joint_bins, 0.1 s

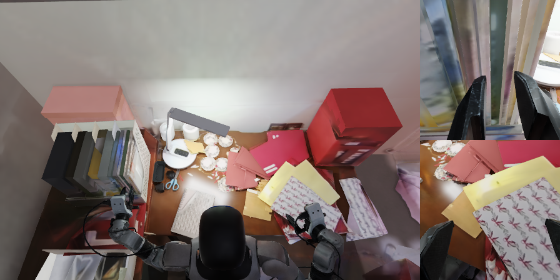R joints 28 -38 -70 -46 35 67 67, 164 -281 177, 76 33 -57, 37 -93 -4, 82. L joints -8 22 67 -24 -2 43 -63, 255 372 170, 99 3 -11, 3 -100 -1, 22. Camera -91 22 1084, 53 2 -85, 0 -100 -2

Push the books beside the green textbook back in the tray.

128 128 128 128 128 128 128 255 126 128 126 129 129 128 129 64
